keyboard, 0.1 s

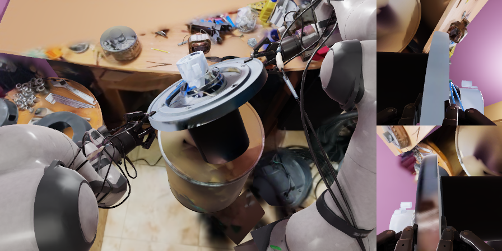R 215 764 601, -90 39 -19, 43 69 -59, 33. L -113 806 412, 66 21 73, -43 -69 59, 33. Camera 998, 0 90 43, 100 0 0

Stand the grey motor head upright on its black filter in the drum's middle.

R> d4 r3 s4 i2 j1 x33 L> d2 r3 w1 i2 j1 x33
